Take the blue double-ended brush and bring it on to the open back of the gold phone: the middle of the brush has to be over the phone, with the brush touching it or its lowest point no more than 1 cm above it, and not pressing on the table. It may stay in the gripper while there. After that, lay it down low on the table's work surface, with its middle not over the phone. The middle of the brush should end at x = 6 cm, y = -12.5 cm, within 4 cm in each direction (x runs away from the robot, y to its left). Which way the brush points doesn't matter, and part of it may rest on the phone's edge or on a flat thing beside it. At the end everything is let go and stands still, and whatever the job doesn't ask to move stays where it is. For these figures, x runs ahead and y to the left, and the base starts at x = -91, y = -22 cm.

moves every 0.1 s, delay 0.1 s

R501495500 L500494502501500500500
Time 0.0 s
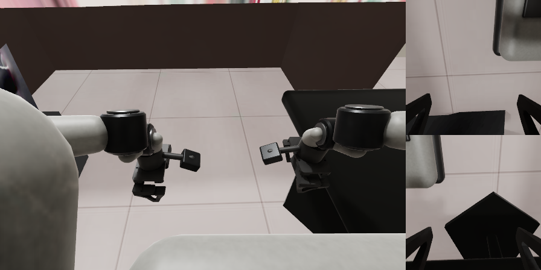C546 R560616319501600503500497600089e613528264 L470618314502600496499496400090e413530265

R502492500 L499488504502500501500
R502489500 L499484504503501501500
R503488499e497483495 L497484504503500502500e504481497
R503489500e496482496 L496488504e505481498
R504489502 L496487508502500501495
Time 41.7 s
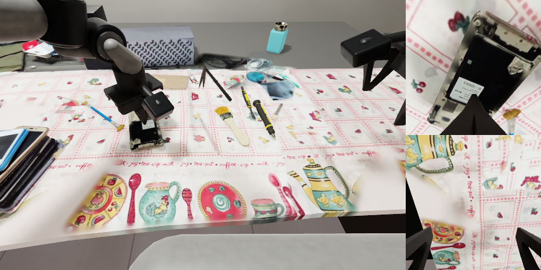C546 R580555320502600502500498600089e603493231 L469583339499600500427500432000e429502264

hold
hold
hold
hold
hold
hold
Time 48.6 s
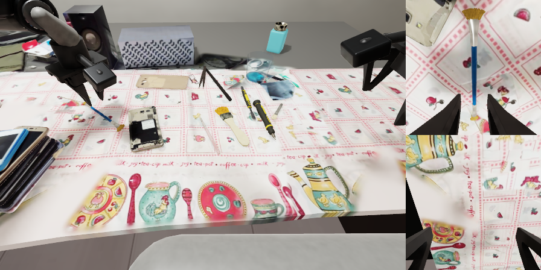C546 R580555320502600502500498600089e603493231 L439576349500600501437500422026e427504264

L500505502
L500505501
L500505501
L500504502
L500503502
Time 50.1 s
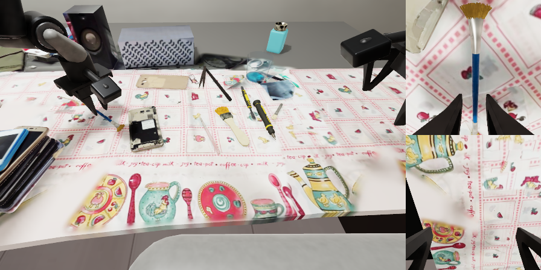C546 R580555320502600502500498600089e603493231 L439583350500600501438501422025e427506266

hold
hold
L501498501
L501498501
L500497501
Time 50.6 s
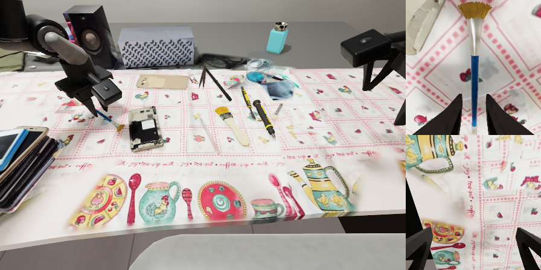C546 R580555320502600502500498600089e603493231 L439585350500600501438500422025e427506266

L500497501
L500497500
L500498500
L499497500
L499497500
L499497500
L499497500
L499497501
L499500499
L500503497
L500504498
L500504498
L499501499500500500476
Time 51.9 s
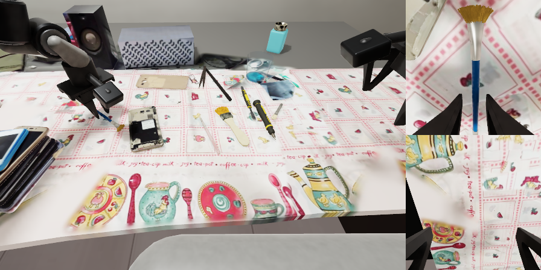C546 R580555320502600502500498600089e603493231 L439586349500600501437501422025e427506266

L499500499499500500476
L499500499499500500490
L500500498499500500495
L500499499499500500495
L500499498499500500495
L500494499
L500489499
L499484498
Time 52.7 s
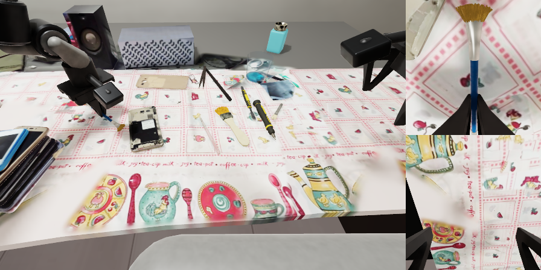C546 R580555320502600502500498600089e603493231 L439586349500600501438500422006e427506266

L499481499
L500477501
L498481500
L497482500
L496480499
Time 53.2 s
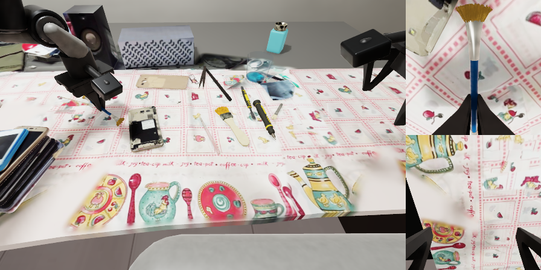C546 R580555320502600502500498600089e603493231 L440581349500600500437500422006e427505266

L497482500
L497487500
L497493499
L497494499
L497494499
L497494499
L498494499
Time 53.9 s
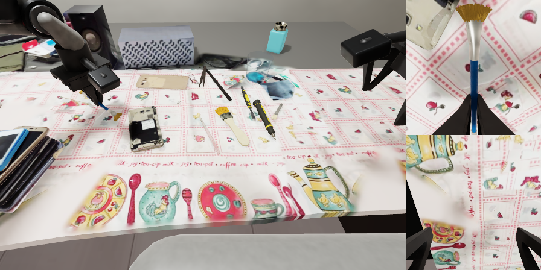C546 R580555320502600502500498600089e603493231 L440577349500600500437500422006e427504265

L498494499
L499495500
L499496500
L500496500
L500496500
L500496500
L500496500
L500496500
L499497500
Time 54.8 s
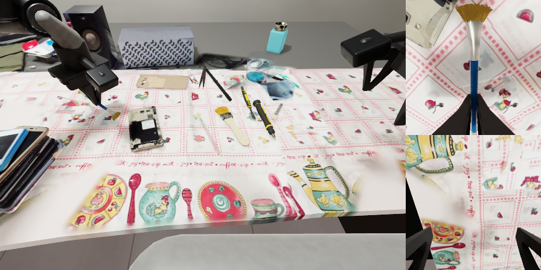C546 R580555320502600502500498600089e603493231 L439577349500600500437500422006e427504265

L500497500
L500498500
L500498500
L500498500
L500498500
L500498500
L500498500
L500498500
L500498500
L500498500
L505498498500501500495
L511497496500503500495
L514497495500504500495
L514499494500504500495
L514500494500503500495
L515499495500503500495
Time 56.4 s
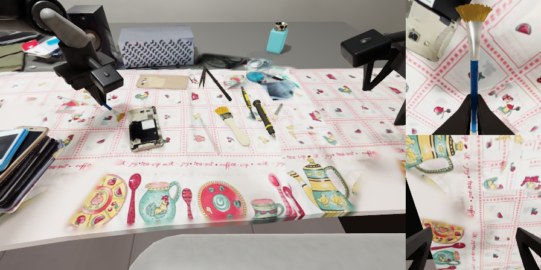C546 R580555320502600502500498600089e603493231 L444576347500600500433500425006e427503264

L515499495500504500495
L516499495500504500495
L514500496500503500495
L514499496501503500495
L515499496501504500495
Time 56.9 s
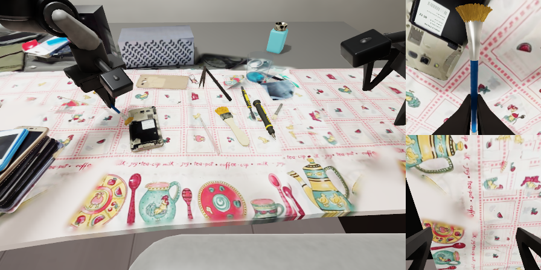C546 R580555320502600502500498600089e603493231 L450575345499600499430499429006e428502263

L517499495500505500495
L516499496500504500495
L517500495500504500495
L517500495500504500495
L518499495501505500495
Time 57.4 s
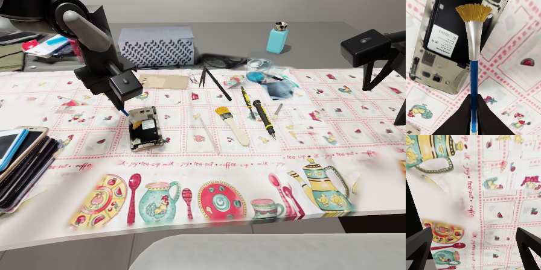C546 R580555320502600502500498600089e603493231 L456575342499600499426499433006e428501262

L513499497501503500495
L512501498500503500495
L512504497500503500495
L516505496500504500495
L515504496501504500495
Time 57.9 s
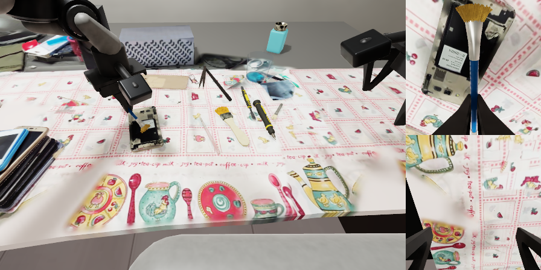C546 R580555320502600502500498600089e603493231 L462576340500600499422499437006e429501262

L513502498501504500495
L512502497500503500495
L511503498500503500495
L510503497
L508502499
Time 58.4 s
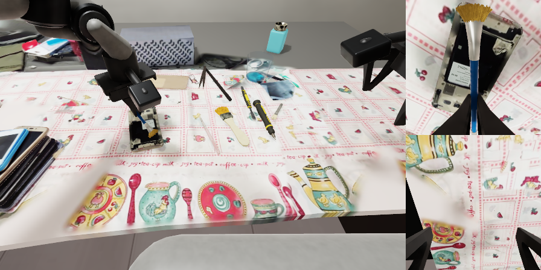C546 R580555320502600502500498600089e603493231 L466577339500600499420499440006e429501263

L506503499
L505504500501502500495
L505506499
L505506499
L505507498
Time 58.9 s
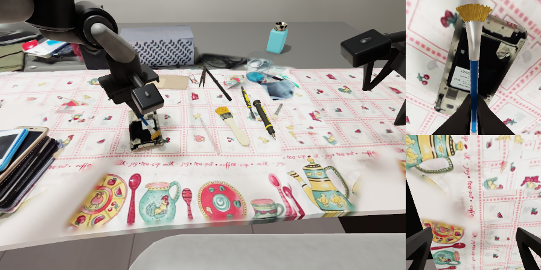C546 R580555320502600502500498600089e603493231 L467578339500600500419500441006e429501263

L505507499
L505507499
L505507499
L505507498
L505508498
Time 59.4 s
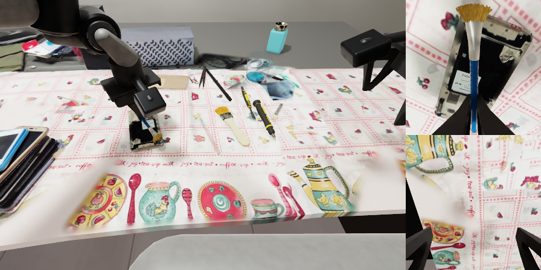C546 R580555320502600502500498600089e603493231 L468580339500600501419500441006e429501263

L504508499
L503508499
L503507499
L504505499
L504504499
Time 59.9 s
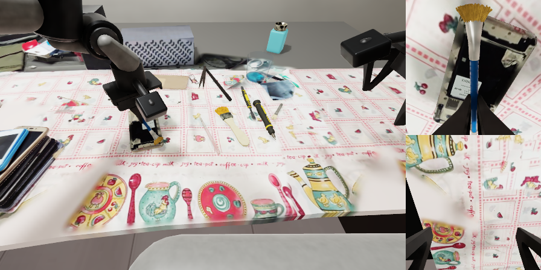C546 R580555320502600502500498600089e603493231 L468582339500600501419500441006e429502264

L503503499
L503503499
L503503499
L503503499
L503503499
L503502498
L502500499
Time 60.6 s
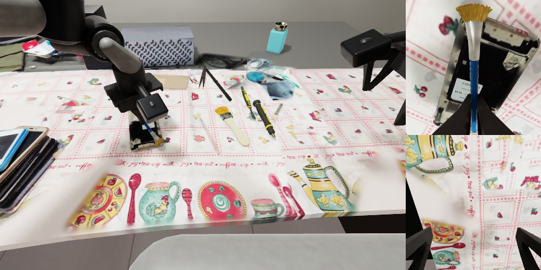C546 R580555320502600502500498600089e603493231 L469583339500600500419500442006e429502264

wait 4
L501500500
L500502500
hold
hold
L501497500
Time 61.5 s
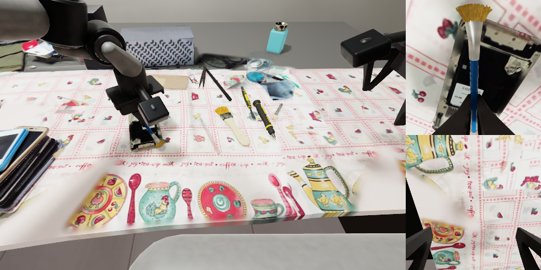C546 R580555320502600502500498600089e603493231 L469584338500600500419500442006e429502265

L501497501
L501497500
L500497500
L500497500
L500497501
L500497501
L500497500
L499497501
L499497500
L500497501
L501491500500501500495
L502485500
L502483500500502500495
L507484499500504500495
L510488498500505500495
L514489497500507500495
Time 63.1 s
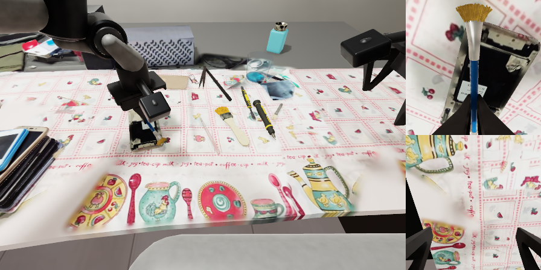C546 R580555320502600502500498600089e603493231 L471581338500600500417500445006e430501265

L516489496500508500495
L515489496500507501495
L514492496500507501495
L515493497500507500495
L515494497500508500495
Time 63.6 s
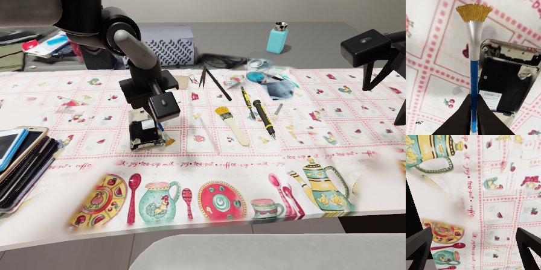C546 R580555320502600502500498600089e603493231 L478579337500600500411500454006e431501267

L515495497500507500495
L513496497500507501495
L511496497500506501495
L509498498501505500495
L507501499501504500495
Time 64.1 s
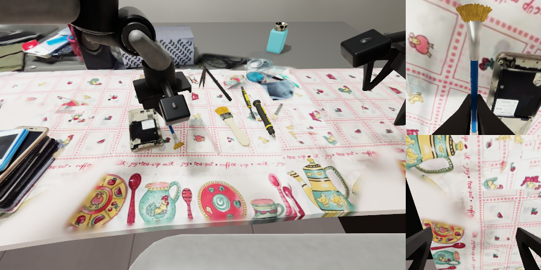C546 R580555320502600502500498600089e603493231 L484579335500600500407500463006e433501269

L506502499500503500495
L506503498500503500495
L505503499
L504503499499503500495
L504503498
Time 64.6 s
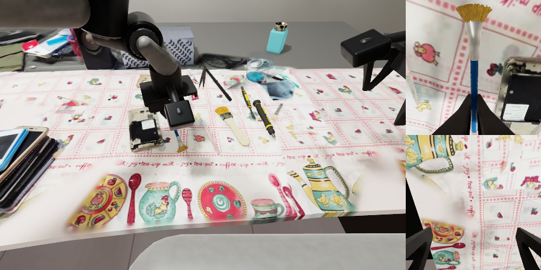C546 R580555320502600502500498600089e603493231 L487581335500600501405500468006e433501271

L504502499
L502501500500501500495
L501502500
L500503500
L500503500
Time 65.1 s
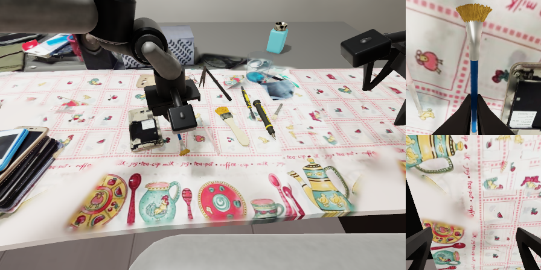C546 R580555320502600502500498600089e603493231 L488583334500600500405500470006e434502272

L499503500
L499502500
L500502500
L500503500
L500503500
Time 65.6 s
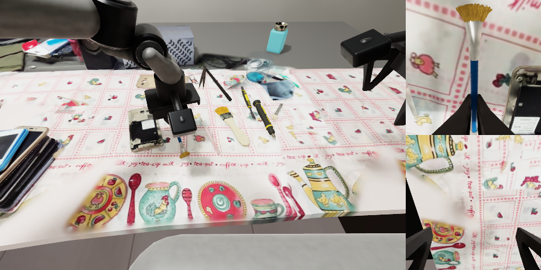C546 R580555320502600502500498600089e603493231 L488585335500600500405500469006e434502273

L500501500500500500514
L500499500500500500514
L500498500500500500512
hold
hold
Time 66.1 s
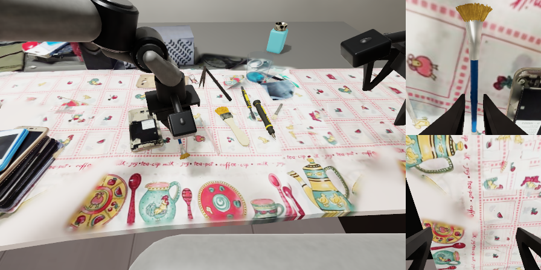C546 R580555320502600502500498600089e603493231 L488586335500600500405500469019e434503273

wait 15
L500492500
L500486500
L500485500
L499482501501500501513
L498480500501500501513
L498478500501500500507
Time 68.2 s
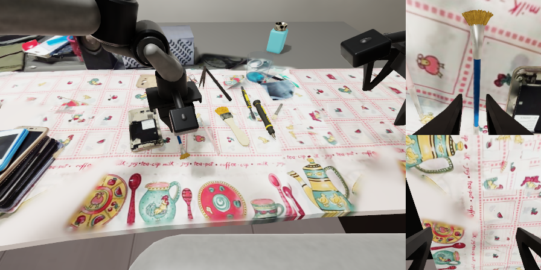C546 R580555320502600502500498600089e603493231 L489583334500600499405500470028e434502272

L498478499
L498479499
L498483499
L498483499501500500522
L497482498500500500522
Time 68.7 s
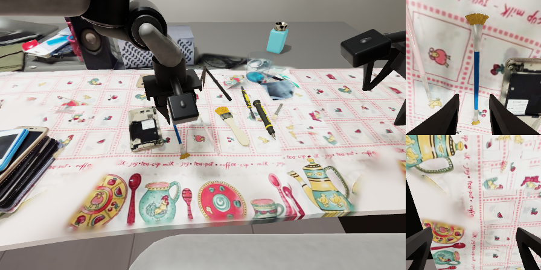C546 R580555320502600502500498600089e603493231 L489576333500600499405500470036e434499270

L498479498501500501512
L497478498
L498478498
L498481498
L498482498501500500511
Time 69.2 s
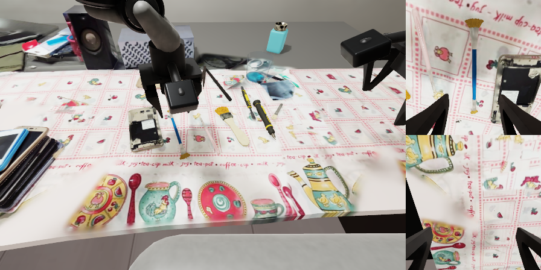C546 R580555320502600502500498600089e603493231 L489569332500600500405500470052e434497267

L497481497500500500511
L498480498501500500507
L498486500
L497491501
L497494500
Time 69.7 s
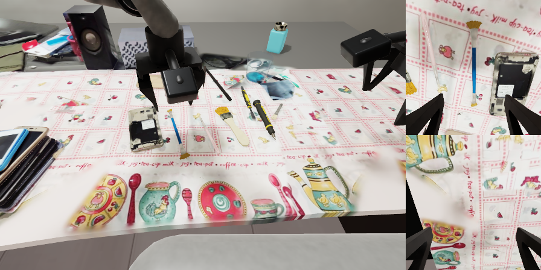C546 R580555320502600502500498600089e603493231 L489564331500600500405500470063e434496265

L497494500
L498494500
L498494500
L498494500
L498494500
L498494500
L498494500
L499495501
L499496500
L499497500
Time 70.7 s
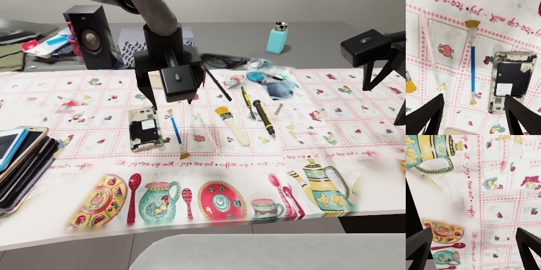C546 R580555320502600502500498600089e603493231 L489563331500600500405500470063e434496264

L499497500
L500498500
L500498500
L500497500
L500498500
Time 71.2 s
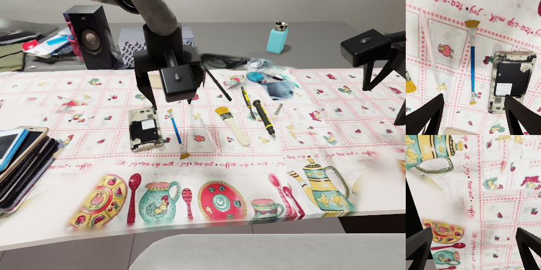C546 R580555320502600502500498600089e603493231 L488563331500600500405500470063e434496264

L500498500
L500498500
L500498500
L500498500
L500498500
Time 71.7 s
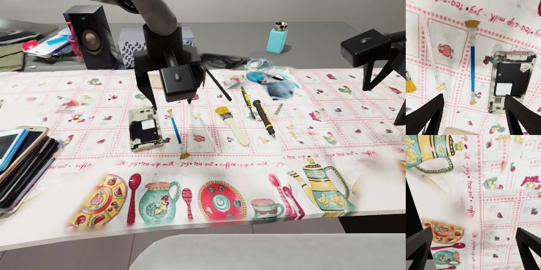C546 R580555320502600502500498600089e603493231 L489563331500600500405500470063e434496264

L500498500
L500498500
L499498500
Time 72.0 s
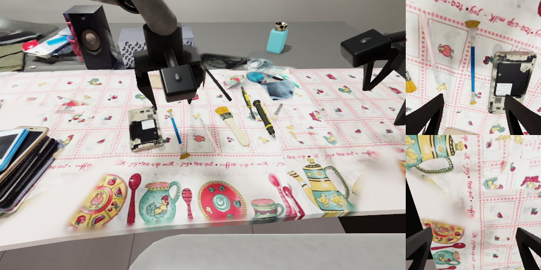C546 R580555320502600502500498600089e603493231 L489563331500600500405500470063e434496264

L499498501
L500498501
L500498501
L500498501
L500498500
L500498500
done
